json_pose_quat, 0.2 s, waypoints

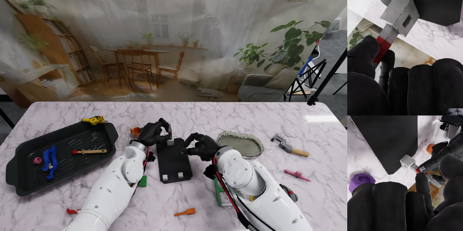R 474 -57 120, 9 95 -28, -87 22 45, 29, tips -20 -129 187, -4 -170 196, -24 -135 99, -2 -129 88, 10 -129 84. L 578 2 79, 20 -95 -24, 98 21 -2, 12, tips -8 146 194, 2 158 182, -23 135 90, -9 132 79, 7 126 76. Camera 96 -11 705, 68 0 -73, 0 -100 1
{"right": {"position": [0.474, -0.057, 0.120], "rotation": [0.333, -0.380, 0.705, 0.498], "gripper": 0.029, "thumb": [-0.020, -0.129, 0.187], "index": [-0.004, -0.170, 0.196], "middle": [-0.024, -0.135, 0.099], "ring": [-0.002, -0.129, 0.088], "little": [0.010, -0.129, 0.084]}, "left": {"position": [0.578, 0.002, 0.079], "rotation": [0.474, 0.492, 0.616, -0.391], "gripper": 0.012, "thumb": [-0.008, 0.146, 0.194], "index": [0.002, 0.158, 0.182], "middle": [-0.023, 0.135, 0.090], "ring": [-0.009, 0.132, 0.079], "little": [0.007, 0.126, 0.076]}}

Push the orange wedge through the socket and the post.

{"right": {"position": [0.442, -0.062, 0.120], "rotation": [0.314, -0.453, 0.695, 0.462]}, "left": {"position": [0.578, 0.003, 0.079], "rotation": [0.474, 0.492, 0.616, -0.392], "gripper": 0.000, "thumb": [-0.009, 0.146, 0.194], "index": [0.002, 0.159, 0.182]}}
